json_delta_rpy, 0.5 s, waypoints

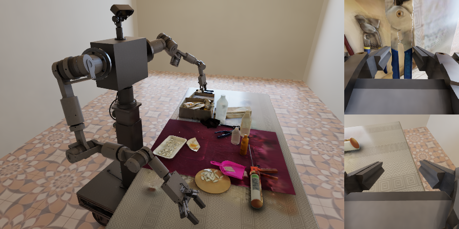R 744 -455 133, 74 -1 -67, 1 -100 3, 74. L 224 1127 95, 9 34 -94, 12 93 35, 48. Base. Camera 922 -1081 910, -40 81 -44, 90 44 0

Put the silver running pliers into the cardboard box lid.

{"right": {"position": {"x": -0.2, "y": -0.3, "z": 0.0}, "rotation": {"roll": 0.0, "pitch": 0.0, "yaw": -0.1}}, "left": {"position": {"x": 5.1, "y": 3.5, "z": -10.8}, "rotation": {"roll": 0.1, "pitch": -0.4, "yaw": 0.0}, "grip": 0.04}}
